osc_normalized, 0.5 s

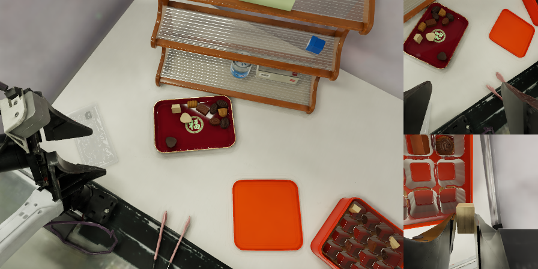R 201 -463 104, 48 -38 -79, -16 -92 35, 21. L 135 213 319, 70 -56 -44, -50 -83 24, 86. Camera 150 -2 761, 23 14 -96, 51 -86 0

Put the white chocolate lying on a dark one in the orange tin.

[-0.005, -0.007, 0.001, 0.007, -0.002, -0.004, 0.66, 0.000, 0.000, 0.000, 0.000, 0.000, 0.000, -1.00]
